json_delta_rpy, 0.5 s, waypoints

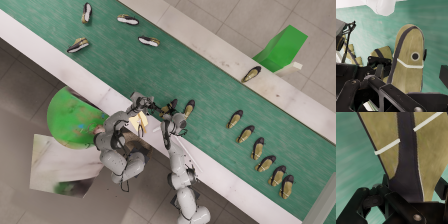R 611 339 78, 22 54 -81, 31 75 59, 73. L 538 374 103, 11 -82 -57, 10 58 -81, 89. Camera 496 260 1511, 5 4 -100, 57 -82 -1

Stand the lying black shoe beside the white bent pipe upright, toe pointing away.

{"right": {"position": {"x": -0.3, "y": -0.8, "z": -1.0}, "rotation": {"roll": -0.1, "pitch": 0.1, "yaw": 0.0}, "grip": 0.37}, "left": {"position": {"x": 3.0, "y": -18.7, "z": -12.5}, "rotation": {"roll": 0.6, "pitch": -0.1, "yaw": -0.1}}}
